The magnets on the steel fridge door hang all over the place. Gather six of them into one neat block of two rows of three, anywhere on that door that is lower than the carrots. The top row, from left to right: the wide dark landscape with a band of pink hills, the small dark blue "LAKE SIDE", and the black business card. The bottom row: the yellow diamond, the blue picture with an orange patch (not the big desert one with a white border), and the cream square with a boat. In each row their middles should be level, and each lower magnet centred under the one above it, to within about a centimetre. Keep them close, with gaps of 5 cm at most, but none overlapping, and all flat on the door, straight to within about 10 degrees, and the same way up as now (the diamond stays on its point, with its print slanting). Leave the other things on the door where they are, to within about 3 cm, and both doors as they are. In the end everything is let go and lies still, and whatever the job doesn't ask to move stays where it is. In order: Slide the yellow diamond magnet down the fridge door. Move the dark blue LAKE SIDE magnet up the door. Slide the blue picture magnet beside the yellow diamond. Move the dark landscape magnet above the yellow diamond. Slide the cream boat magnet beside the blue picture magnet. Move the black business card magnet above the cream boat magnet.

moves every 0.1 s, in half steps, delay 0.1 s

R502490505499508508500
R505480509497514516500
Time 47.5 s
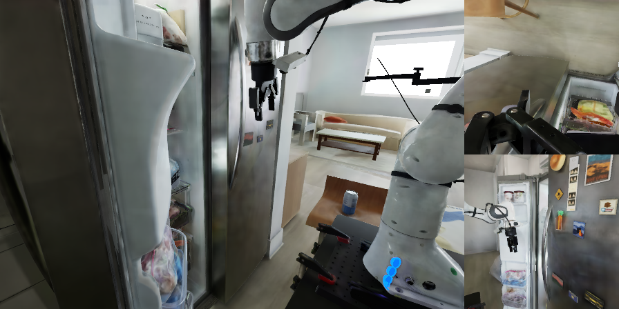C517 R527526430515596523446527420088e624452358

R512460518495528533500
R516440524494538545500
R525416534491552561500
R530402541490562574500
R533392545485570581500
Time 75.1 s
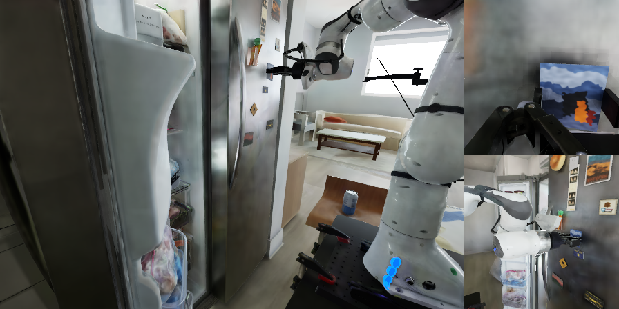C517 R542487531417503556556505583064e615452385

R515650500505500504490
R505646513506502502490
R501640522506502502490
R494616530506504502490
R490596535506504501490
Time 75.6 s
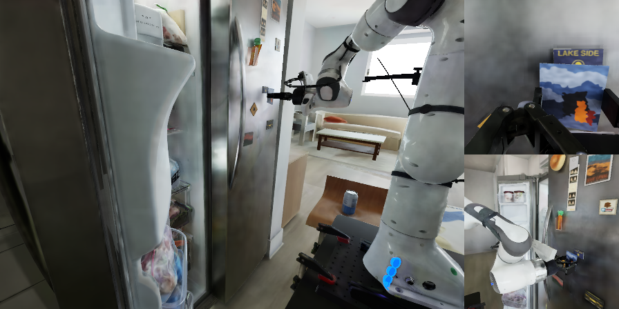C517 R543514529416502555555506583064e609453390

R486566538508504501490
R482544538508502501490
R483518540508502501490
R483500540508502501490
R486490538508502501490
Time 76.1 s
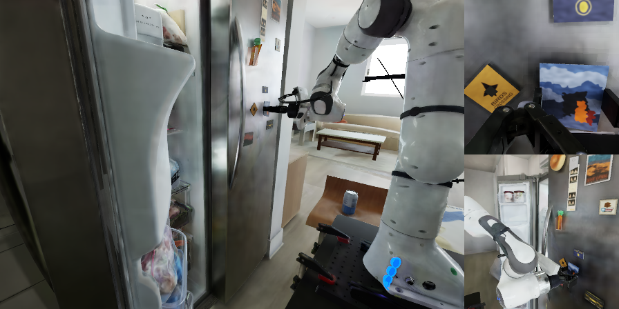C517 R540527531416503555555506583064e600456398

R489488532507504503490
R495490528506504502490
R501492524506504502490
R503492523506504502490
R504492521506504502490
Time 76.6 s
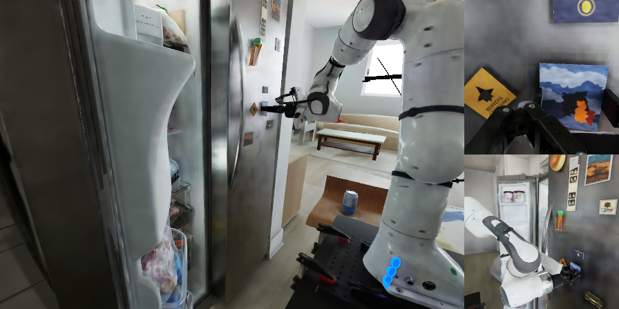C517 R538527533416502555555506583064e598457400

R504492521506504502490
R503494519
R503496512
R506500507
R507502503
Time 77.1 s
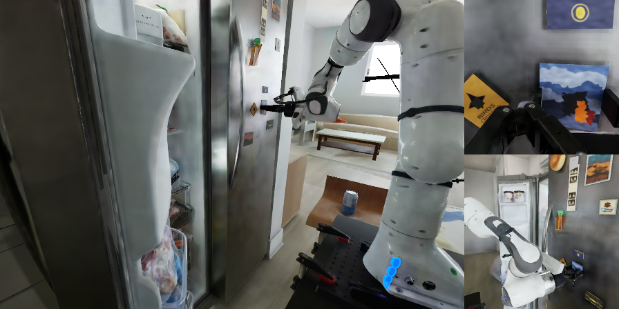C517 R537526536417500556556505583064e596458401

R509500499
R505500498
R504498495
R504498495
R504498495
R502498494
R502498494
R502498494
R501498494
R501498494
R501498494
R502498494500500500524
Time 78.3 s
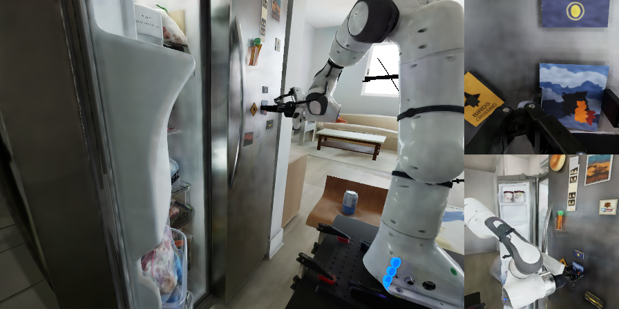C517 R538526537417500556556504583064e596458401

R502500496500500500524
R502500496500500500524
R497500497500498500515
R493504491501498498505
R494508484503498497500
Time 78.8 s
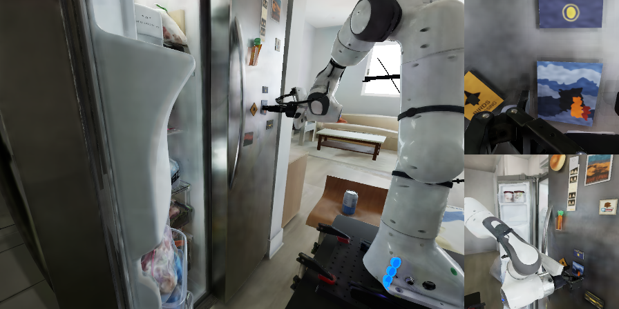C517 R540526536418500557557504582088e597458400

R492520473516498487500
R490528463528498481500
R481538453544500469500
R475546446555500463500
R466556438570502454500
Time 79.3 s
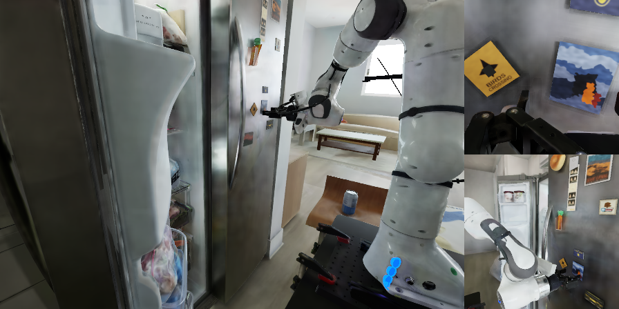C517 R539531531418501557556484581088e598457399

R459562433579502447500
R453568432586504441500
R450570433589504440500
R447570436589504438500
R447572441590504436500
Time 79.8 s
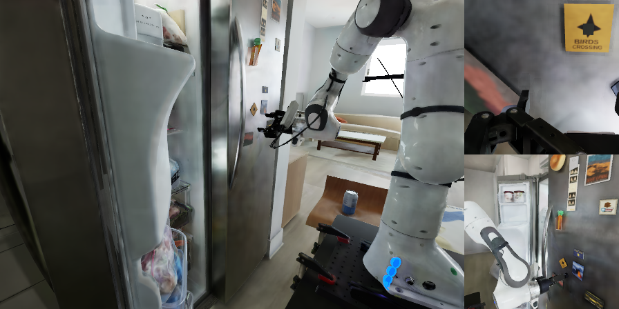C517 R531544516419500558538424553088e596457397

R449570450584504440500
R449568461576502443500
R453562473562502452500
R455556483551502461500
R457546493532502475500
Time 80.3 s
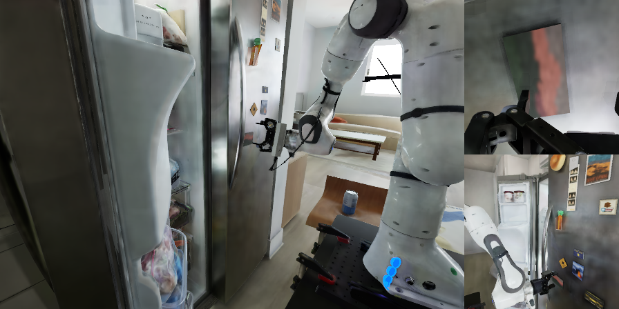C517 R523554506420500559510402514088e592458397

R457542499519502486500
R464532509509502493500
R470524515506500496500
R477516518
R482512521
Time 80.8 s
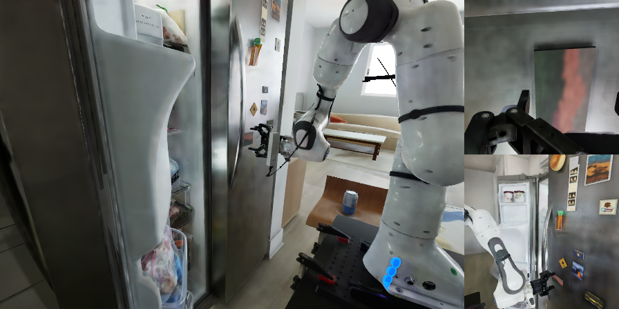C517 R518559503420500560503400504088e587460399

R484510522
R485510520
R485510520
R485510520
R486510518
R488510512
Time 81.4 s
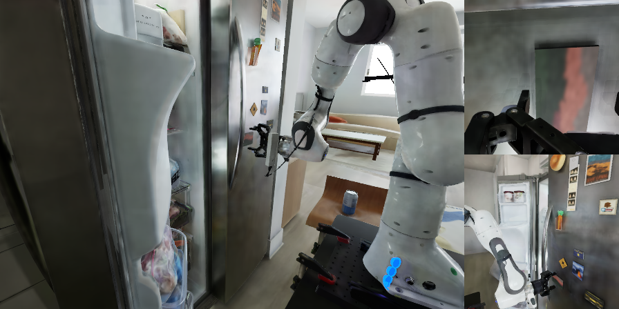C517 R517559505420500560503400503088e585461399

R493506506
hold
R504498502
R506494501
R507494499
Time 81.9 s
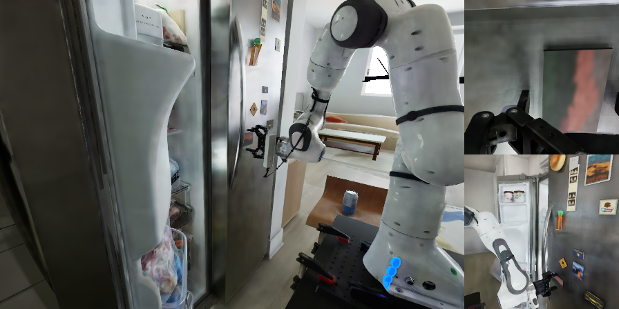C517 R516561506420500560502400502088e582462400

R503494497
R502496496
R500496496
R500496496
R502496496
R502496496
R503496497
R503498497
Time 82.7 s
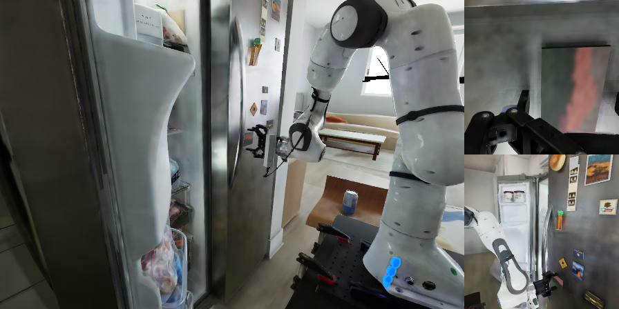C517 R516560507420500560502400503088e583462400

R502500496
R502500494
R502502494
R502502496
hold
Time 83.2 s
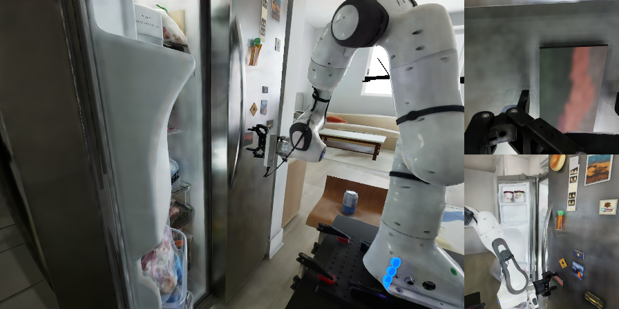C517 R516560506420500560502400503088e583462400

hold
R498500499500500500460
R498500499500500500460
R500500500500500500461
R500500500500500500471
